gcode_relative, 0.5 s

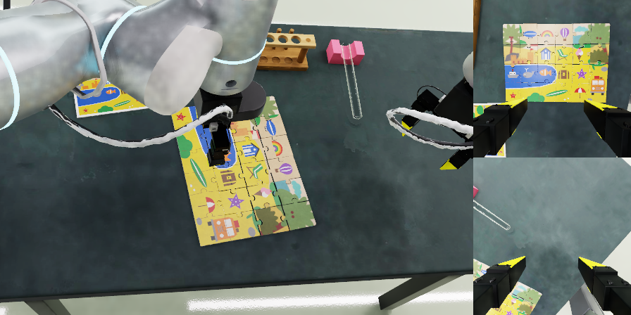R 559 -285 150, 0 0 -100, -79 -62 0, 84. L 587 120 119, 0 0 -100, -99 -16 0, 83. Camera 145 206 850, 48 -16 -86, -7 -99 15

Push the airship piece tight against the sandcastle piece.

T1 G91 G1 X19.0 Y36.2 Z-15.5 A0.1 B0.0 C-0.1 S84.5
T2 G91 G1 X-8.9 Y42.4 Z7.8 A-0.1 B-0.1 C10.2 S84.6
